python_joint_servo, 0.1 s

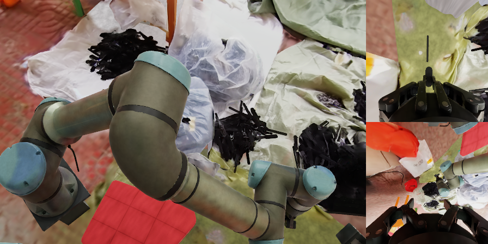R joints 45 -128 111 -95 -71 -40, 369 -342 593, 47 0 -88, 1 100 0, 87. L joints 35 -40 84 -134 -91 -6, 516 -215 85, 0 0 -100, 75 66 0, 19. Camera 119 -177 1101, 32 37 -87, 75 -66 0
right.servo_j([0.790, -2.232, 1.939, -1.654, -1.241, -0.691])
right.gripper.move(0.087)
left.servo_j([0.612, -0.706, 1.460, -2.337, -1.583, -0.101])
left.gripper.move(0.019)

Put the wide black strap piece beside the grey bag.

left.servo_j([0.606, -0.597, 1.464, -2.447, -1.583, -0.107])
left.gripper.move(0.000)
